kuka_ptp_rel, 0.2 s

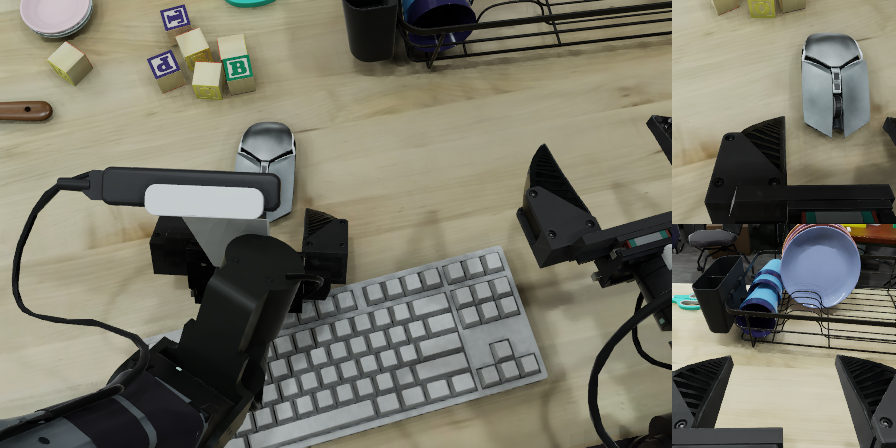R joints 2 1 2 -7 -2 -1, 261 -232 173, 99 7 -10, 8 -100 1, 93. L joints -44 92 20 35 -25 -16, 313 59 32, 81 -19 -55, -25 -97 -3, 93. Camera 61 32 660, 34 -7 -94, -20 -98 0

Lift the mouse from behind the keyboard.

L: PTP_REL {A1 0.61, A2 5.63, A3 0.78, A4 5.57, A5 0.75, A6 0.61}
